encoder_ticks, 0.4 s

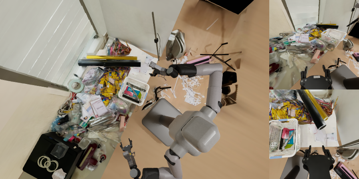R joints 73 62 -81 -107 114 43 -43, 511 -206 180, 54 15 -83, 27 -96 0, 50. L joints 45 17 -58 -119 -13 25 -70, 259 426 154, 74 -32 -59, -40 -92 -1, 70. Camera 395 158 1406, 10 -10 -99, -74 -68 0
2883,2754,1129,828,3346,2541,1561,50,2556,2246,1383,691,1905,2337,1251,70

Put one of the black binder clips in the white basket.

2868,2774,1144,822,3329,2541,1584,50,2556,2246,1383,691,1905,2337,1251,70
